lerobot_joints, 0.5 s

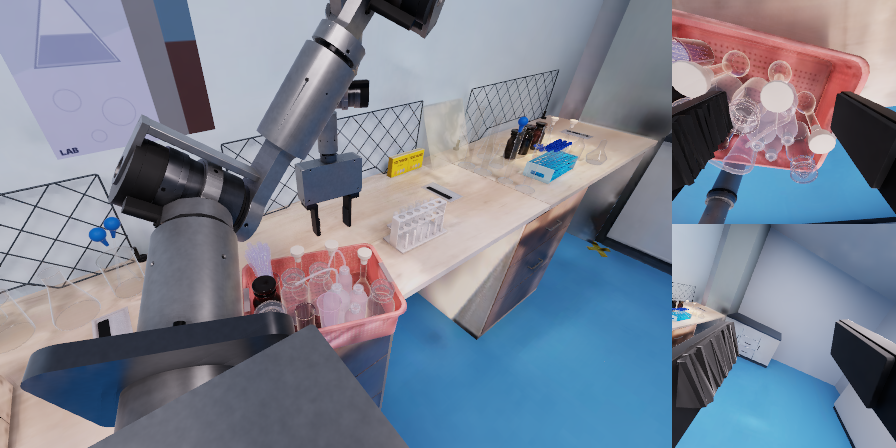R joints 122 13 22 -114 98 140 20, 219 -512 741, 99 6 12, 0 -89 46, 72. L joints -56 68 -49 110 -37 47 -27, 409 573 219, -1 -7 -100, 99 -14 0, 72. Base. Head 55 35. Camera 56 46 665, 47 67 -57, 82 -57 0
{"right_j1.pos": 122.2, "right_j2.pos": 12.5, "right_j3.pos": 21.7, "right_j4.pos": -113.8, "right_j5.pos": 98.3, "right_j6.pos": 139.6, "right_j7.pos": 20.1, "right_grip.pos": 100, "left_j1.pos": -55.8, "left_j2.pos": 68.4, "left_j3.pos": -49.3, "left_j4.pos": 110.5, "left_j5.pos": -37.4, "left_j6.pos": 46.9, "left_j7.pos": -26.6, "left_grip.pos": 100, "forward.pos": 0.0, "left.pos": 0.0, "turn_left.pos": 0.0, "pan.pos": 54.9, "tilt.pos": 35.0}

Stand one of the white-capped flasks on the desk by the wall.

{"right_j1.pos": 122.2, "right_j2.pos": 12.5, "right_j3.pos": 21.7, "right_j4.pos": -113.8, "right_j5.pos": 98.3, "right_j6.pos": 139.6, "right_j7.pos": 20.1, "right_grip.pos": 100, "left_j1.pos": -55.3, "left_j2.pos": 68.3, "left_j3.pos": -50.9, "left_j4.pos": 112.5, "left_j5.pos": -38.2, "left_j6.pos": 44.2, "left_j7.pos": -25.9, "left_grip.pos": 98, "forward.pos": -0.1, "left.pos": 0.0, "turn_left.pos": 0.0, "pan.pos": 54.9, "tilt.pos": 35.0}
